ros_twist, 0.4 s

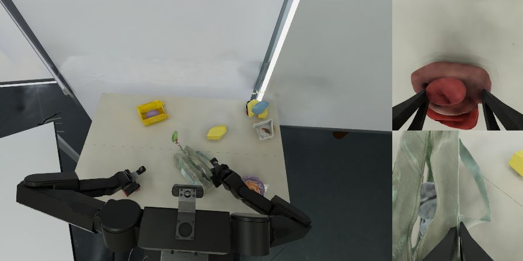R 320 -94 146, 52 50 -69, 70 -72 0, 3. L 252 312 76, 25 1 -97, -71 -68 -19, 61. Camera -92 -28 1243, 50 2 -86, 7 -100 1

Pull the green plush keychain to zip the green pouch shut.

right_twist: {linear: {x: 0.000, y: 0.000, z: 0.000}, angular: {x: 0.00, y: 0.00, z: 0.00}}
right_gripper: {position: 0.000}
left_twist: {linear: {x: 0.000, y: 0.000, z: 0.009}, angular: {x: -0.01, y: -0.01, z: 0.00}}
left_gripper: {position: 0.062}
